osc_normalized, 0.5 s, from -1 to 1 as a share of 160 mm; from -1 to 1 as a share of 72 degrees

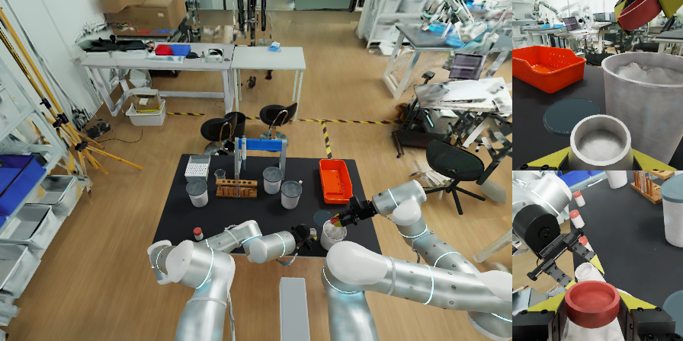R 562 -304 184, -10 82 -57, 91 -16 -39, 42. L 540 -202 89, 50 -71 -50, -82 -57 -1, 41. Camera -98 51 1269, 67 2 -75, 4 -100 0

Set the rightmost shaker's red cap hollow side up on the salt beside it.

[-0.053, -0.036, -0.100, -0.046, -0.287, 0.065, 0.41, 0.002, -0.010, -0.124, -0.004, -0.001, 0.050, 0.41]
